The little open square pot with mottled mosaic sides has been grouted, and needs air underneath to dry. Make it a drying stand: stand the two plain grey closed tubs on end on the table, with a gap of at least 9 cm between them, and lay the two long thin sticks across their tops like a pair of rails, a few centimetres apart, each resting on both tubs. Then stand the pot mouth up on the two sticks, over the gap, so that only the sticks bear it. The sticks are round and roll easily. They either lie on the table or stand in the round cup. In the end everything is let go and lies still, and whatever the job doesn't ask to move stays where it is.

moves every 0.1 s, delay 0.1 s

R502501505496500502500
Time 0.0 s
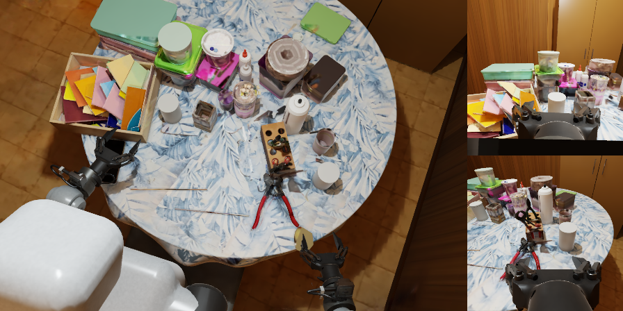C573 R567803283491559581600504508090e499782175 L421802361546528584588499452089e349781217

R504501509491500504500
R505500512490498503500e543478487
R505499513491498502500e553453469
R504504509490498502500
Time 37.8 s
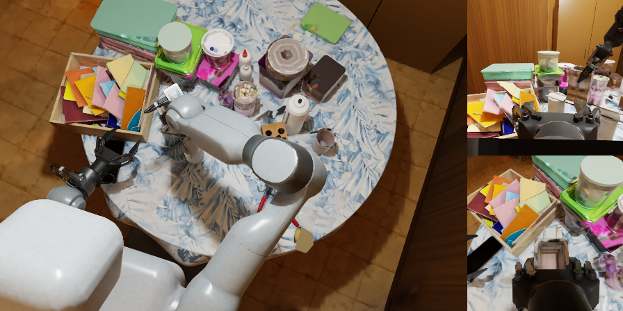C573 R456798377473588539583500556064e534682296 L421802361546528584588499452089e349781217

R500509498e495498502
R501507498e494496502
R500504498
R500503498
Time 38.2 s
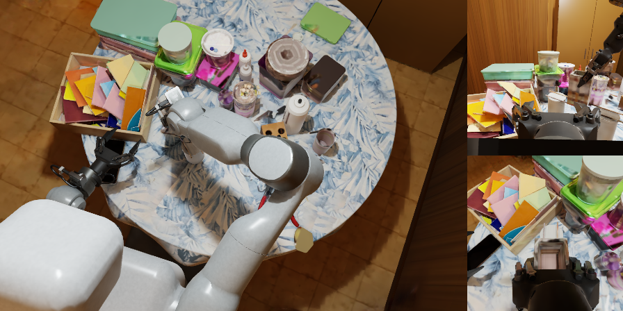C573 R456801377473588539583500556064e532682297 L421802361546528584588499452089e349781217

R500503498499500501526
R501503497499500501526
R501503497499500500522
R501504496499500500507e497498501
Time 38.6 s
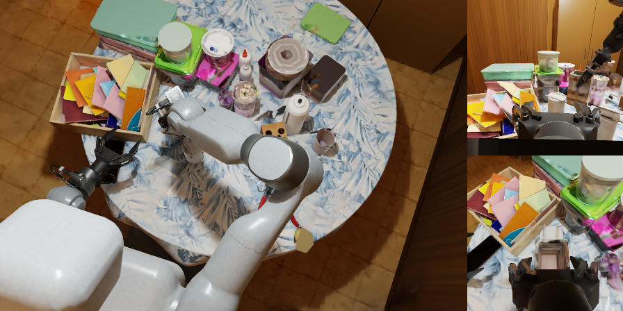C573 R456801378473588540583500556085e532682297 L421802361546528584588499452089e349781217

R501504496
R500503497
R499501498
R499501498
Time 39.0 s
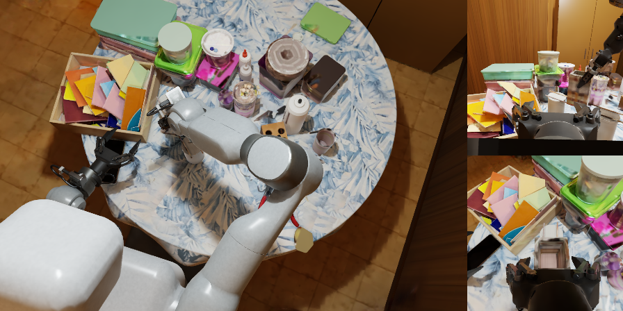C573 R456802377473588539583501556089e532682297 L421802361546528584588499452089e349781217

hold
hold
hold
R503491497
R505482493
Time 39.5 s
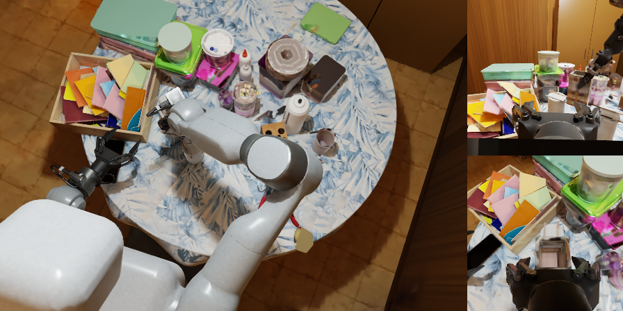C573 R456802376473588539583501556089e532681297 L421802361546528584588499452089e349781217

R509469490
R511461487
R513455486
R513453485e505462467
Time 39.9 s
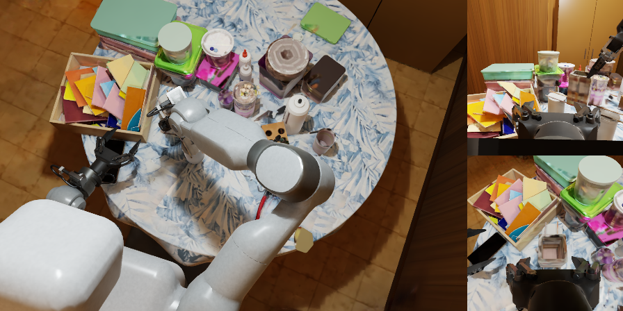C573 R459790371473588538583501556089e536673290 L421802361546528584588499452089e349781217

R511459488e498463470
R512467492
R507483496
R503493500e498494495
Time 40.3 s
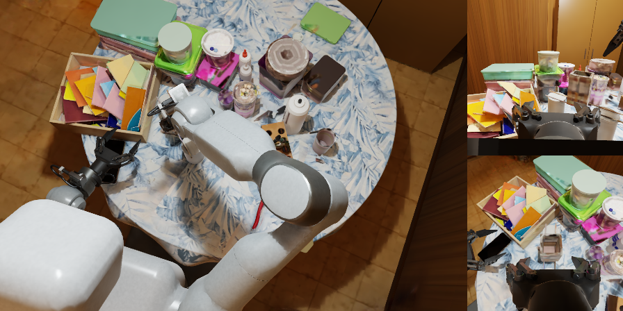C573 R463776366473588539583501556089e537662279 L421802361546528584588499452089e349781217

hold
hold
hold
hold
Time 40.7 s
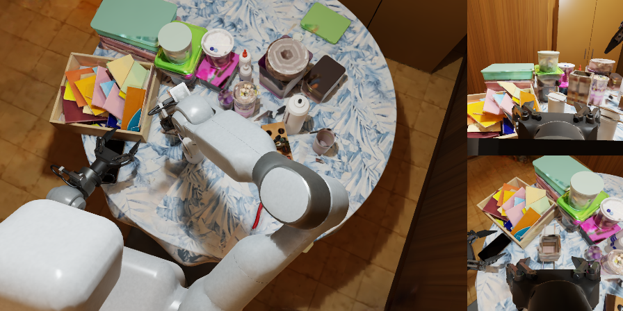C573 R463775366473588539583501556089e537661278 L421802361546528584588499452089e349781217

hold
hold
hold
hold
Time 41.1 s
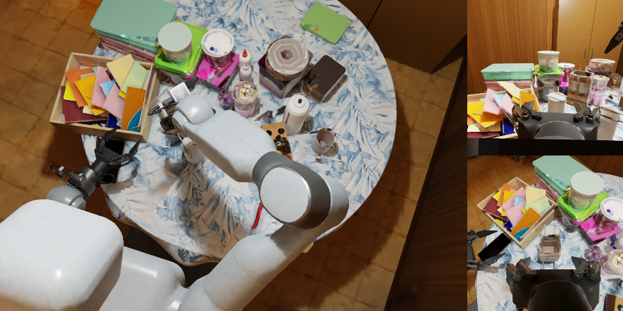C573 R463775366473588539583501556089e537661278 L421802361546528584588499452089e349781217

hold
hold
hold
hold
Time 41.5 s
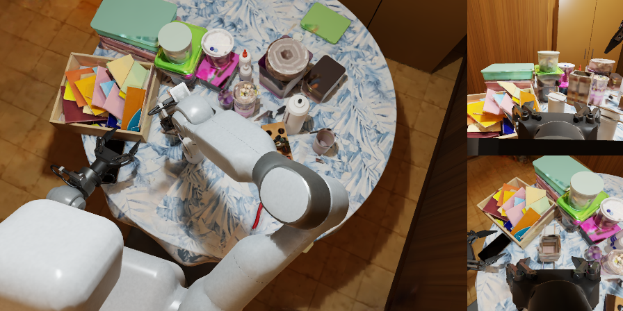C573 R463775366473588539583501556089e537661278 L421802361546528584588499452089e349781217

hold
hold
hold
hold
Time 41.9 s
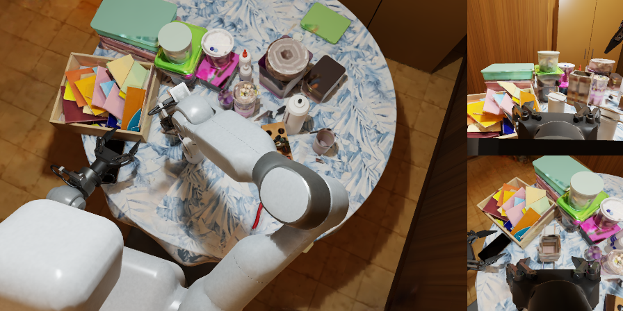C573 R463775366473588539583501556089e537661278 L421802361546528584588499452089e349781217

done
